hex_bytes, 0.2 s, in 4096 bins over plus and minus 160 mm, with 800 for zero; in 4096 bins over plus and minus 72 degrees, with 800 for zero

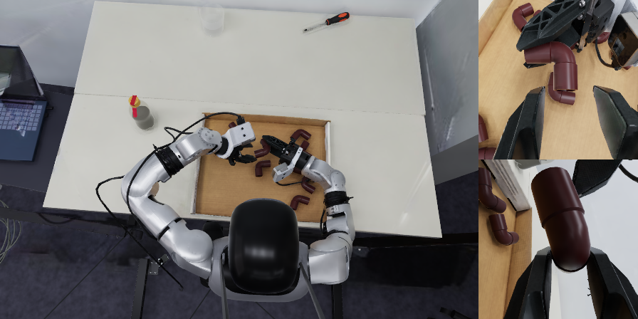R 88 884 351, -87 1 50, 9 -98 18, 22. L 47 861 307, 74 67 7, 23 -16 -96, 38. Camera 1003, 2 95 32, 100 -2 0

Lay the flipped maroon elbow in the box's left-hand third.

800800800800800800DF37FA7FF8AF7FD8037FB877
